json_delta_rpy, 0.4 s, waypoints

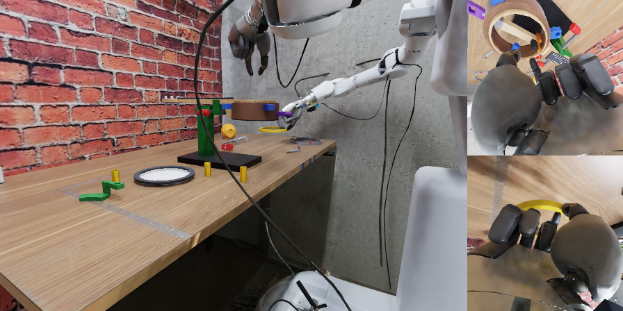R 505 -423 87, -2 25 -97, -100 -3 2, 6, tips -58 -154 224, -57 -168 223, -30 -140 134, -6 -137 139, 10 -146 127. L 429 55 315, -2 -12 -99, 98 -18 0, 22, tips -58 155 217, -56 185 217, -28 153 120, -7 157 116, 12 161 110. Camera 28 820 242, 52 -83 -22, -85 -53 0

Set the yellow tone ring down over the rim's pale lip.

{"right": {"position": {"x": -21.3, "y": 134.0, "z": 87.6}, "rotation": {"roll": 4.1, "pitch": 0.2, "yaw": 19.7}, "grip": 0.00, "thumb": {"thumb_x": 0.0, "thumb_y": 0.1, "thumb_z": 0.0}, "index": {"index_x": 0.0, "index_y": -0.1, "index_z": 0.0}, "middle": {"middle_x": 0.0, "middle_y": -0.1, "middle_z": -0.2}}, "left": {"position": {"x": -29.1, "y": 63.0, "z": 37.4}, "rotation": {"roll": -10.8, "pitch": 4.6, "yaw": -21.0}, "grip": 0.25, "thumb": {"thumb_x": 0.1, "thumb_y": 0.6, "thumb_z": -0.2}, "index": {"index_x": 0.4, "index_y": -0.9, "index_z": -0.3}, "middle": {"middle_x": 0.0, "middle_y": 0.1, "middle_z": -0.1}, "ring": {"ring_x": 0.0, "ring_y": -0.1, "ring_z": 0.1}}}
